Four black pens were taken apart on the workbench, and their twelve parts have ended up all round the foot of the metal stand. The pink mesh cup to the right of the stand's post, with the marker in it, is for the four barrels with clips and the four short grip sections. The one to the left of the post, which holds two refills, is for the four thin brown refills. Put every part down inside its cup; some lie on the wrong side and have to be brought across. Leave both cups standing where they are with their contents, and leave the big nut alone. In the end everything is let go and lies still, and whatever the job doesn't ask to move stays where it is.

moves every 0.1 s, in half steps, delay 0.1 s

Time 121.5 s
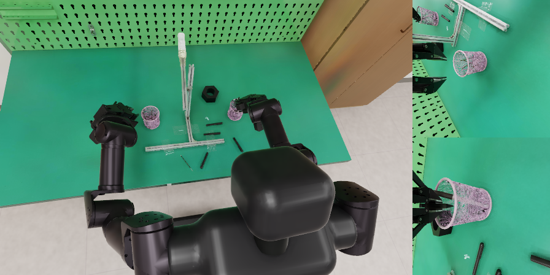C565 R571766423469578554413500450010e596691316 L446741385530579554425484564029e451699273

R499518496
R496506499500502500514
R496502499500500500508
R496502499500500500505
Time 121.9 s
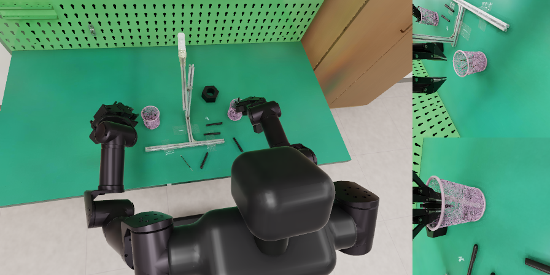C565 R571768423469578554413499451014e596690316 L446741385530579554425484564029e451699273

hold
hold
hold
hold
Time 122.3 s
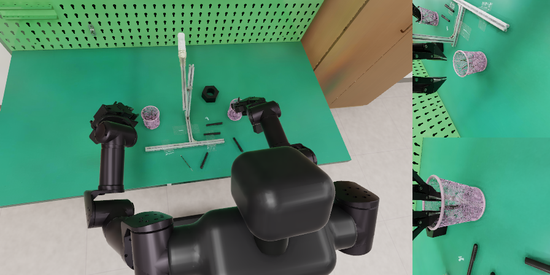C565 R571769423469578554413499451017e596690316 L446741385530579554425484564029e451699273

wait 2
R500486502
R497470504
R495448507501496496500
R492436509501494494500
R484450489503478482511
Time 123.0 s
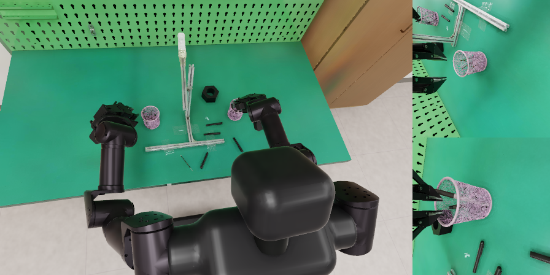C565 R569760423470579553414501449017e597691315 L446741385530579554425484564029e451699273

R476472465504462468511
R464500432500446457508
R456510414499436451500
R455518408499430451500
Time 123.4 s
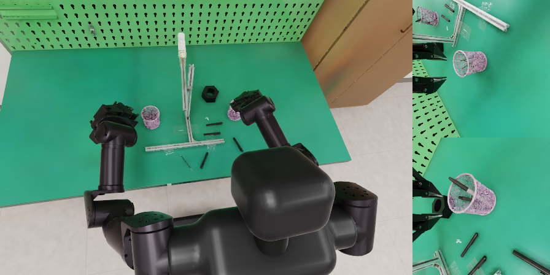C565 R563756414474585545435519426028e600694313 L446741385530579554425484564029e451699273

R455524408499426453500e557498499
R460526411496424456500e553488508
R464522413496424458500
R461520417495424462500
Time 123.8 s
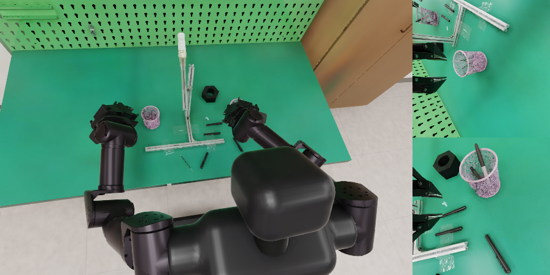C565 R553761395481593531491530405028e609694312 L446741385530579554425484564029e451699273

R458524414492420466500
R461526419490420469500
R461528419489420471500
R462530421489424475500
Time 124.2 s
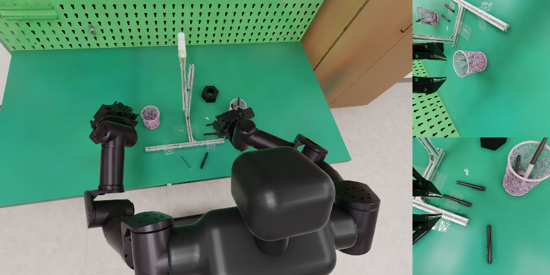C565 R542767374491599514558516421028e611690316 L446741385530579554425484564029e451699273

R462532423486426479500
R467530439487438485500
R474528454490450490500
R489524475493466493500
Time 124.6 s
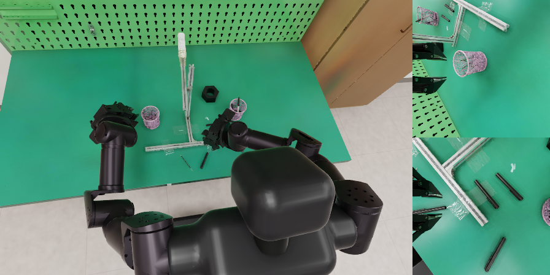C565 R535774360498600502589502455028e606687319 L446741385530579554425484564029e451699273

R494518489495478495500
R500508498498490498500
hold
hold
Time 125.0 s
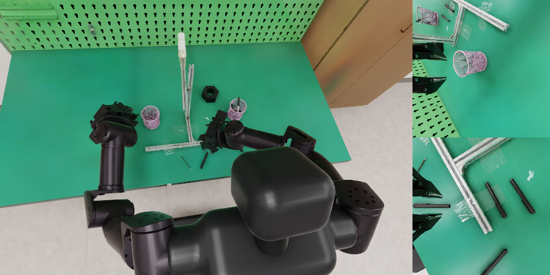C565 R534776359500600500593500464028e602686320 L446741385530579554425484564029e451699273

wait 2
R502514502
R502530502
R502544498
R501554496498502500500
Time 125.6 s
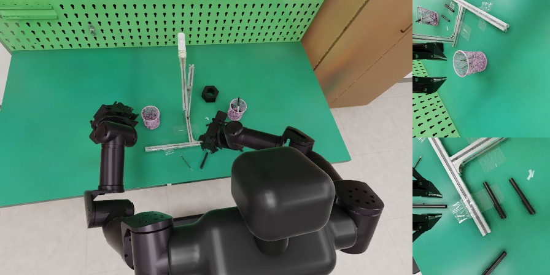C565 R534781360500600500593500464028e600687320 L446741385530579554425484564029e451699273

R503548496
R503538496
R499524496
R499516496
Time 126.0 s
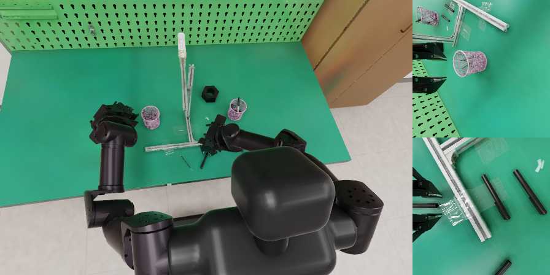C565 R535788360500600500593500463028e595688318 L446741385530579554425484564029e451699273

R499508496500500500472
R501504496500500500472
R501502496500500500484
R502502498498500500492
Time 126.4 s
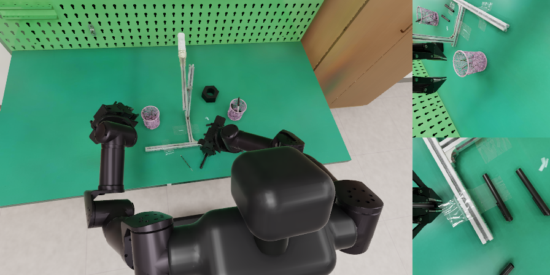C565 R534789359500600500593500463010e594688318 L446741385530579554425484564029e451699273

R500502498498500500491
R500502498500500500492
hold
hold
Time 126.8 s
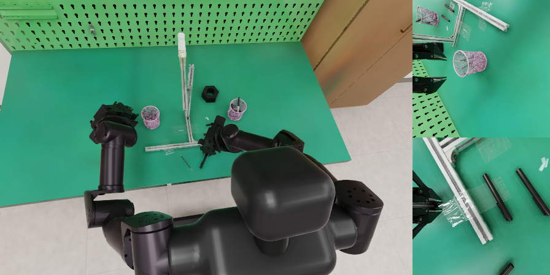C565 R534789359500600500593500463010e594688318 L446741385530579554425484564029e451699273

hold
hold
R502488500
R502476502502500498491
R512452531515496499491
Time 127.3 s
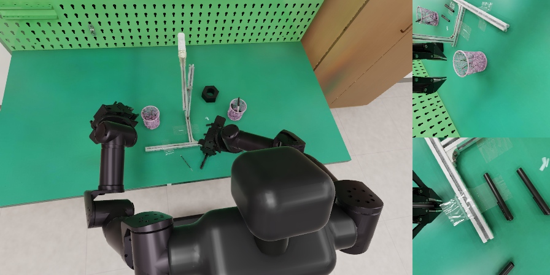C565 R535787359501600500593499463010e597688319 L446741385530579554425484564029e451699273

R521434557524492501491
R540422589531492498491
R549418605535490497491
R553416616537490497491
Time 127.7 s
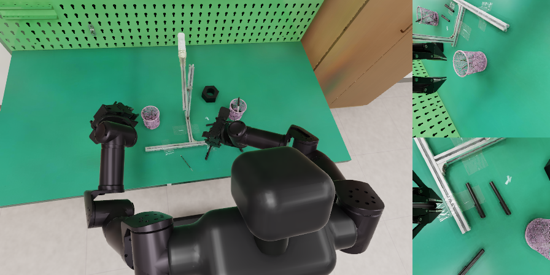C565 R542774374501598520595505471010e607683322 L446741385530579554425484564029e451699273

R554420619540490496492
R554422619540490494491
R555422617540490494491e535474509
R556424619540490492491e529478506
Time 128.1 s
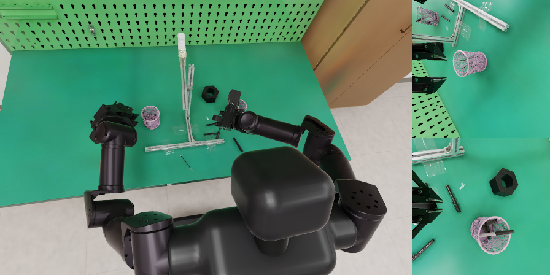C565 R553759398502588548598508481010e615676326 L446741385530579554425484564029e451699273

R557428615538492493491
R556434611536494491492
R558436609537496489491
R550446598533496490491
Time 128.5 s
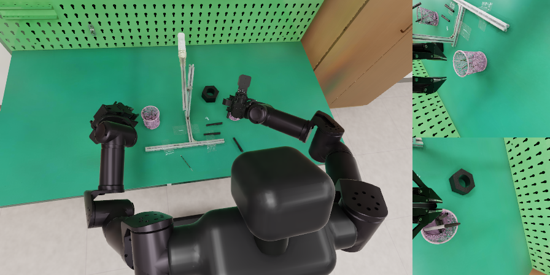C565 R564746420504572570599506489010e618672327 L446741385530579554425484564029e451699273

R546454588528496491491
R540466575526496493492
R534474564522498492492
R525498538520498494492
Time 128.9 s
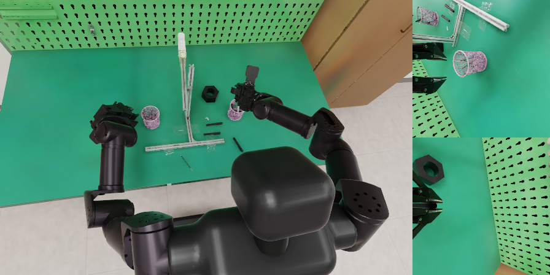C565 R573740436505558582600502492010e617672328 L446741385530579554425484564029e451699273

R516514522520498494491
R505554483509500496491
R496576458
R493580452
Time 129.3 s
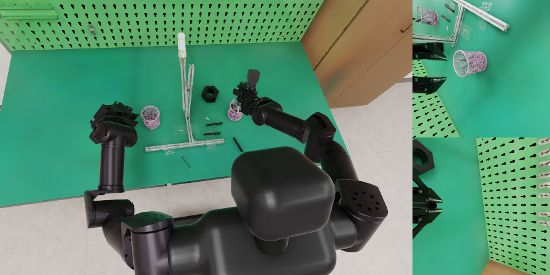C565 R575747435507550587600500492010e614677325 L446741385530579554425484564029e451699273

R494574456e487546471
R494558466e489540475
R496550471
R497530483
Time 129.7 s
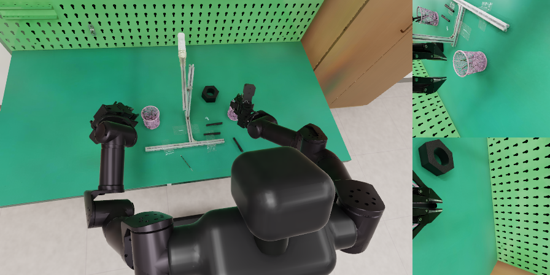C565 R574760428507550586600500493010e612684321 L446741385530579554425484564029e451699273

R496516491
R496504497500500500514
R496500499500498500513
R498498502500498500510
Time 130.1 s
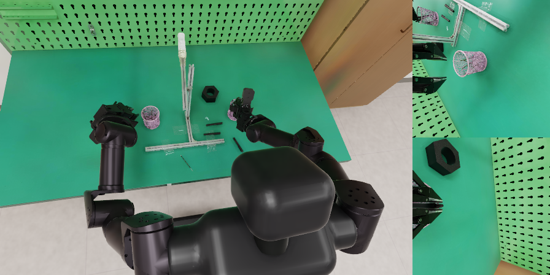C565 R574762427506551586600500493019e611685320 L446741385530579554425484564029e451699273

R498496502
R498496502
R498496502
R500496502
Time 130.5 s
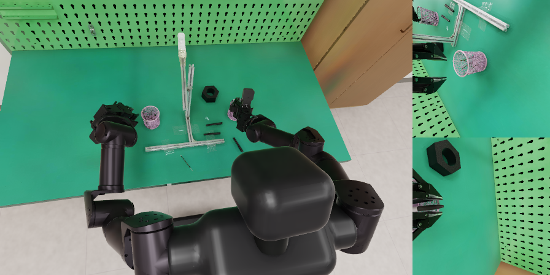C565 R574762427506551586600500493021e611685320 L446741385530579554425484564029e451699273

hold
hold
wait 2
R499488506
R500476510
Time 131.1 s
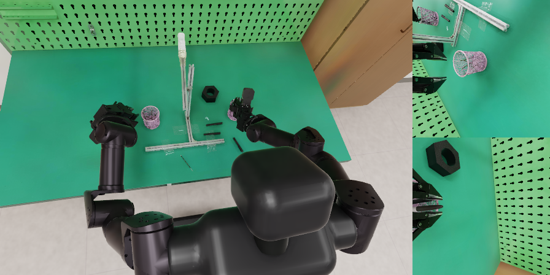C565 R574761427506551586600499494021e612684321 L446741385530579554425484564029e451699273

R501466504492498498500
R501462494484494497500
R501468465475488493507
R500480437467484490507
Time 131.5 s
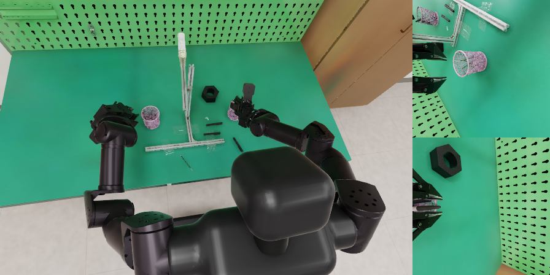C565 R574757425505559581600496497023e618679323 L446741385530579554425484564029e451699273

R497496412460476488505
R496506397451472488500
R498516394449470490500
R497522400451470490500e511480504
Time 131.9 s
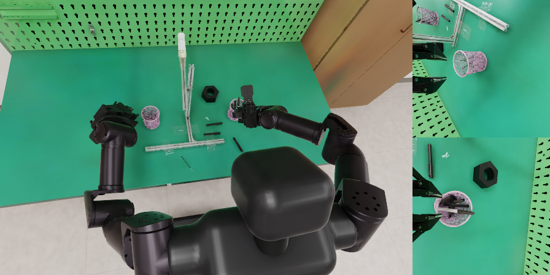C565 R573759401497585553597490521028e628670325 L446741385530579554425484564029e451699273

R496538407454470493500e491496506
R490550415458472498500
R494556436466478497500
R493554462474484499500
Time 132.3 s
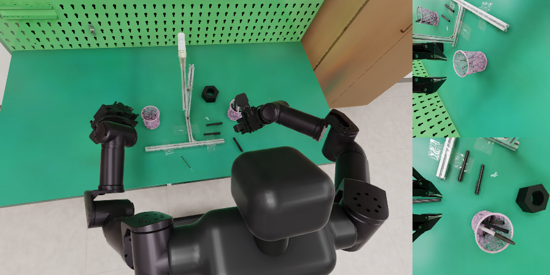C565 R572767385493596526591495541028e627669326 L446741385530579554425484564029e451699273

R495542483484490499500
R497528495492494498500
R496512499
R498504502
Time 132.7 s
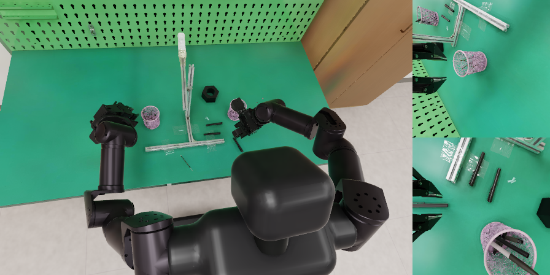C565 R572775381492598516588499548028e620670328 L446741385530579554425484564029e451699273

hold
hold
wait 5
R500514500
R500530502
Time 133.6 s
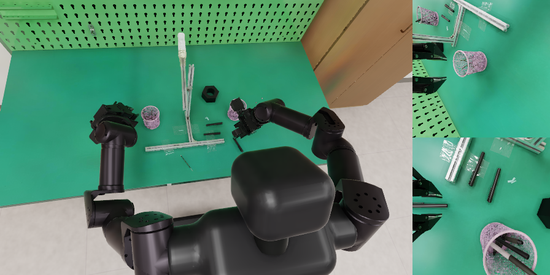C565 R572776382492598515588499548028e618671328 L446741385530579554425484564029e451699273

R498546502
R498554502
R498548500
R498538498
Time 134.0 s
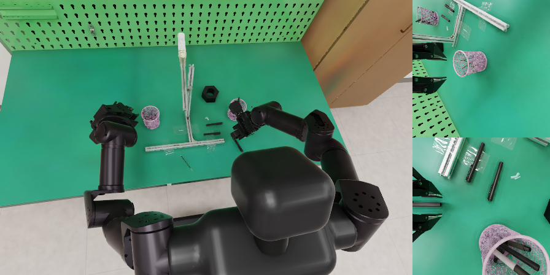C565 R571784383492598515588499548028e613674328 L446741385530579554425484564029e451699273

R498526500
R498518500
R498508500500500500472
R498504498500500500472
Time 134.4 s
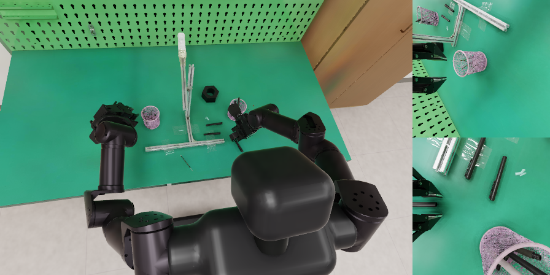C565 R571788383492599515588499548017e608676327 L446741385530579554425484564029e451699273

R500502498500500500484
R500502498500500500492
R500502498500500500492
R500502500500500500492
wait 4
R500488498
R500474498
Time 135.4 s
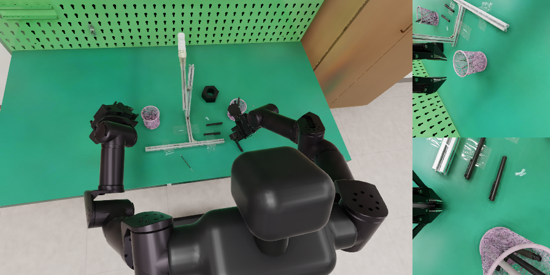C565 R571788382493599515588499548010e609675327 L446741385530579554425484564029e451699273

R500436512
R499406526
R495384556515502507492
R495378577530504512492
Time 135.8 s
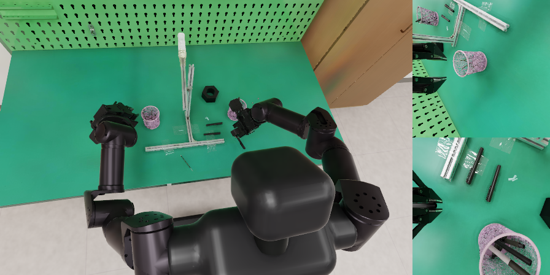C565 R570773386492598518588499548010e618670328 L446741385530579554425484564029e451699273

R499388589545506519492
R498400593555508523492
R503416590558508526492e575518460
R501430588560506528492e555532458
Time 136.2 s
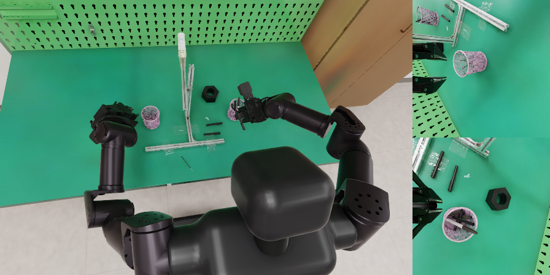C565 R569751407479581555590494543010e632666325 L446741385530579554425484564029e451699273

R501450578553506529492
R501462569548504526492
R503472566542504523492
R502480562539502520492
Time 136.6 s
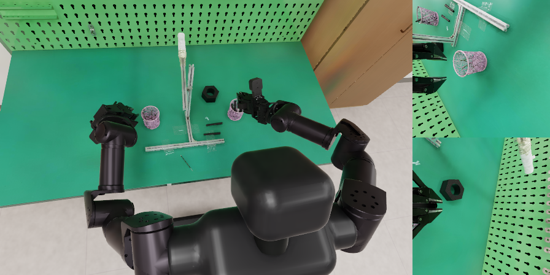C565 R569740424468549581592497538010e635674319 L446741385530579554425484564029e451699273

R501494549533500519492
R502504539529502518492
R508534512518502510492
R509560485507502505492
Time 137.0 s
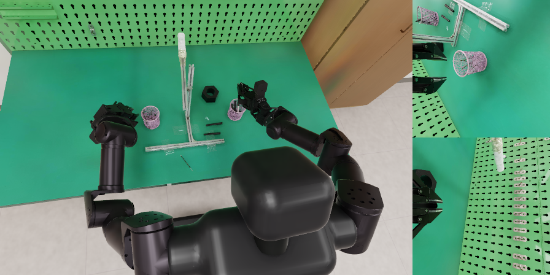C565 R569739432463527589592499538010e628682317 L446741385530579554425484564029e451699273

R511572474
R512574470
R509560475
R508550481
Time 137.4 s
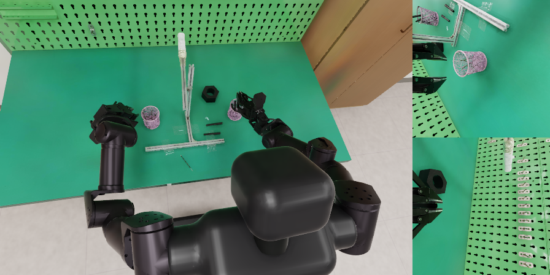C565 R571753426463525590593500538010e620690314 L446741385530579554425484564029e451699273

R506530489
R504520493
R502506500500500500514
R502500502500500500513
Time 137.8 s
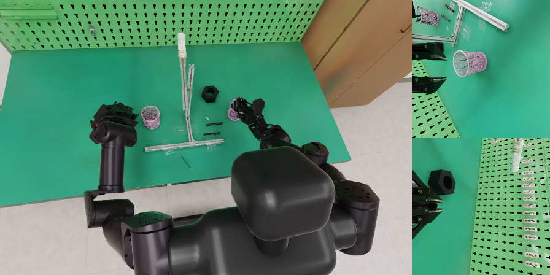C565 R572758424463525589592500538011e617693312 L446741385530579554425484564029e451699273

R501496504500502500510
R501496504
R502496502
R504496503
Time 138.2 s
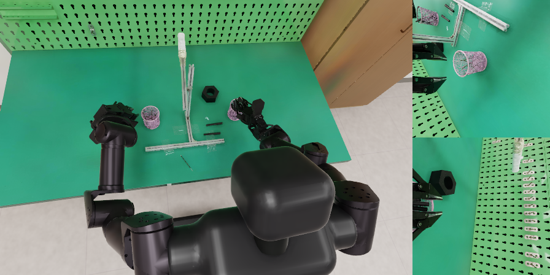C565 R572758424463525590593500538021e616693312 L446741385530579554425484564029e451699273

R504496503
hold
Re497506495
Re497506495
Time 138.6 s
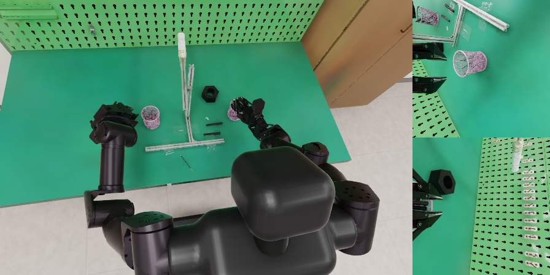C565 R572758425464525590593500538021e617693312 L446741385530579554425484564029e451699273

hold
R496502497
hold
hold
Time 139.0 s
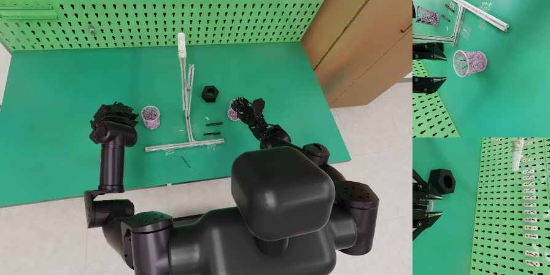C565 R572758424464525590593500537021e617693311 L446741385530579554425484564029e451699273

hold
hold
hold
R497490504
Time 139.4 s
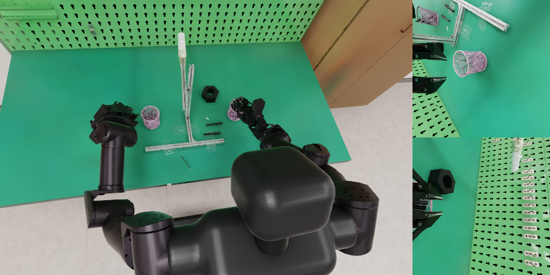C565 R572758425464525590593500537021e618693311 L446741385530579554425484564029e451699273

R495476507497500504500
R491462504478506516507
R488454500462512527507
R470462478450520539505
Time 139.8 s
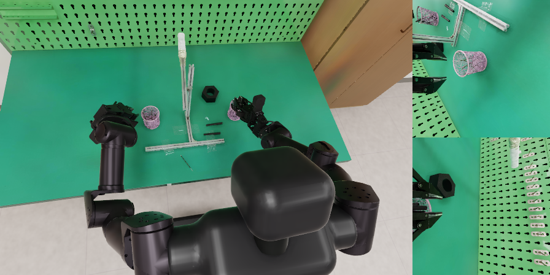C565 R570755424464534587593512534025e624690312 L446741385530579554425484564029e451699273

R461482458438528545500
R452504442434534546500
R459516441432540544500
R457530437431544539500
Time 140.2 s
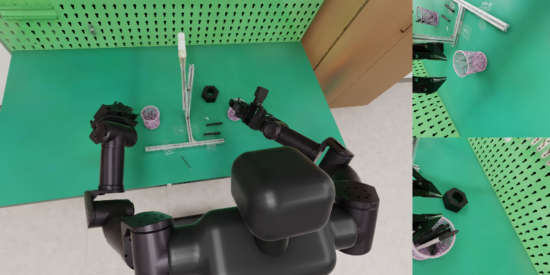C565 R562754415468561573587550496028e630687312 L446741385530579554425484564029e451699273

R455534436432548536500
R455538438435554532500e439546480
R457542439435558528500e425546479
R458552435437560522500
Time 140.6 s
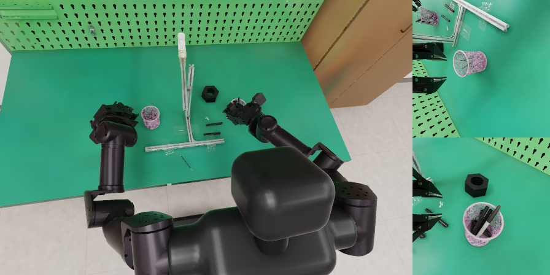C565 R554762400474586544556550434028e619694310 L446741385530579554425484564029e451699273

R459554437440560515500
R465546452453550511500
R470540464462540507500
R487528481473528501500
